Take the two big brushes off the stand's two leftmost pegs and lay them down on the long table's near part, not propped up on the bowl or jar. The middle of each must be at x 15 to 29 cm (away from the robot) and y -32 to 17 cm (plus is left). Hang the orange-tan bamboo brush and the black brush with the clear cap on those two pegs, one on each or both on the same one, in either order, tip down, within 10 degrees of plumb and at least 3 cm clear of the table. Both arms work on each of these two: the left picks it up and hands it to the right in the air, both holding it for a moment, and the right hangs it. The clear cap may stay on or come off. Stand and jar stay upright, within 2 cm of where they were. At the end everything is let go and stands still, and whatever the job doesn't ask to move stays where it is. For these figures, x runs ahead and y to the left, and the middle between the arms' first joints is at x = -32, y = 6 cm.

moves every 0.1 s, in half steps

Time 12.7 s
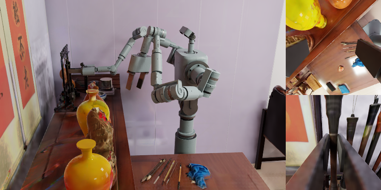C519 R370624737401502489489499599013e493566796 L487615612472596496559520579088e519607561

R522484504500502498490
R534476507499506486490
R545466508500510476490
R547454508500514472490e544436524
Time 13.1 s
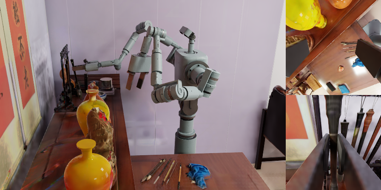C519 R378619739401515495495500600013e500555797 L487615612472596496559520579088e519607561

R545456510499514470490e540446530
R545458510495514467490
R547458512499516468490
R547460508499516468490
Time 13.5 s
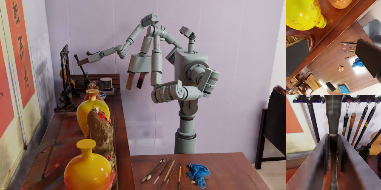C519 R388611743408539507507500600013e509545800 L487615612472596496559520579088e519607561

R548458506497514470490e514482521
R538466505496510476490e498496526
R526478502496508482490
R512488503499504492490
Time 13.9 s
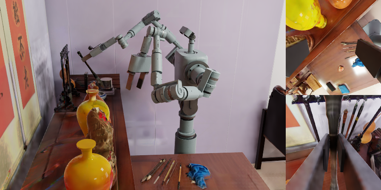C519 R395605744416553513515500599013e511543802 L487615612472596496559520579088e519607561

R502494498
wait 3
R502510500498502498490e496504500
R508538499491506493490e484516505
R517572493481512486490e467530513
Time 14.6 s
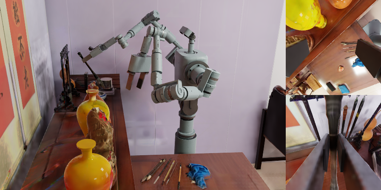C519 R397610743419557513518504598013e509545803 L487615612472596496559520579088e519607561

R525604492472518477490e452546518
R537630491466524473490e442560523
R551642492463532469490e437572527
R563648490461536464490e435584530
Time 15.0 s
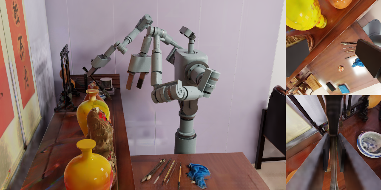C519 R406637741435575511541523588013e497558808 L487615612472596496559520579088e519607561

R573650492461542462490e435598534
R579642495463546461490e441604535
R585632498465550461490e448608538
R586622504469552461490e454612538
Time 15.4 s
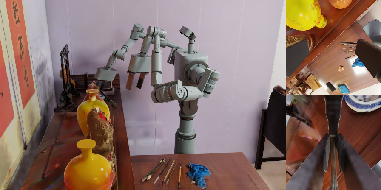C519 R423666741463593507576526559013e485580816 L487615612472596496559520579088e519607561

R584606507475552462490e464610539
R579590511479550462490e473606536
R571576512483546466490e483596535
R559560515488540473490e489582531
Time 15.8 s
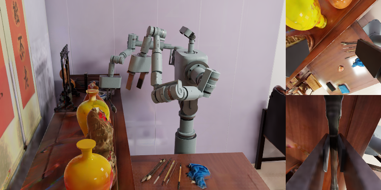C519 R439683743489599502596510524013e480600823 L487615612472596496559520579088e519607561

R547546514492532477490e494568524
R535534511495524484490e496550518
R520520506497516490490e499530510
R508508501498506496490e500512502
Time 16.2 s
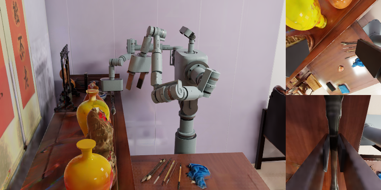C519 R445689745500600499600500509013e479610826 L487615612472596496559520579088e519607561

hold
hold
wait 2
R500506500
R500510500
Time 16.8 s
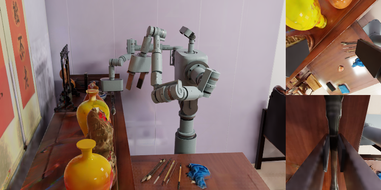C519 R446690745500600499600500509013e479610826 L487615612472596496559520579088e519607561

R500518500
R500526500
R500526502
R500520502
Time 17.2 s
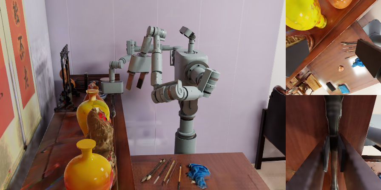C519 R446695745500600499600500509013e479613826 L487615612472596496559520579088e519607561

R500514500
R502510500
R502506500500500500514
R500502500500500500514
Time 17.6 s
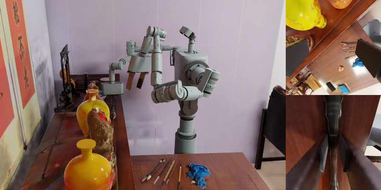C519 R446696746500600499600500509023e479614826 L487615612472596496559520579088e519607561

R500500500500500500506
hold
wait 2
R500484498
R500468498
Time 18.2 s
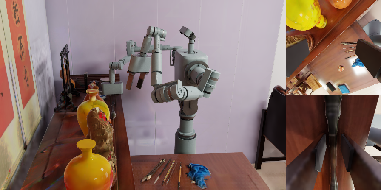C519 R446695746501600500600500509027e479613826 L487615612472596496559520579088e519607561

R499434488
R500406478
R500418478
R500438480
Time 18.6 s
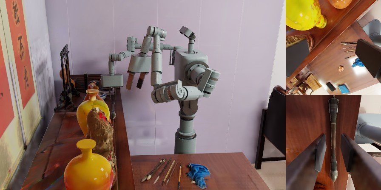C519 R446679742500600499600500509027e479605823 L487615612472596496559520579088e519607561

R499468490
R500492496
hold
hold
R494502503502500502500e500498498
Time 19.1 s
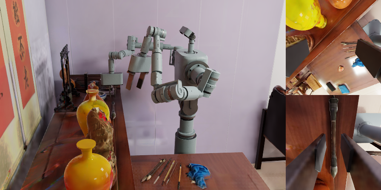C519 R446676741500600499600500509027e479603822 L487615612472596496559520579088e519607561

R473510512507498513500e501492494
R446516523514494523500e501484490
R421516535521492534500e503476486
R398508541526486545500e503470484
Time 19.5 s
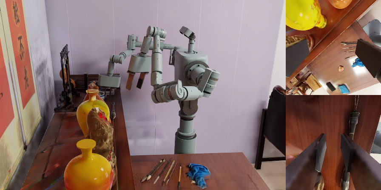C519 R431680747479597511597520515027e480599820 L487615612472596496559520579088e519607561

R379492549532480551500e506464482
R367470550535474557500e508458481
R363446546539468560500e510452481
R366422536545464560500e512450475
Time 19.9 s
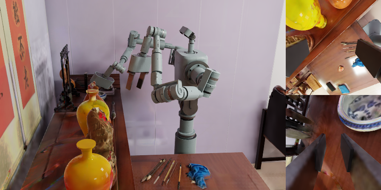C519 R402671757436573525575550543027e481590816 L487615612472596496559520579088e519607561

R378402521551458559500e514448473
R391386502555452557500e516446473
R411380488558452551500e518444474
R434390478558456545500e520448474
